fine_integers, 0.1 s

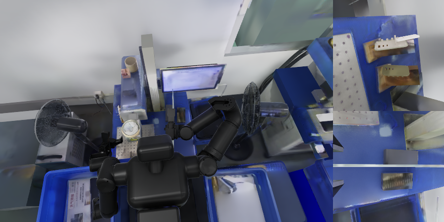R 308 -107 262, 44 -9 -89, -12 -99 4, 40. L 361 319 104, 79 -24 -57, -28 -96 2, 107. Camera -145 -48 1384, 46 -3 -89, -10 -100 -2
30844,-10739,26196,29886,-1641,6975,4036,36066,31886,10438,26398,-3637,13746,10660

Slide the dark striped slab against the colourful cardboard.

30844,-10739,26196,29886,-1641,6975,4384,36066,31886,10438,26398,-3637,13746,10660
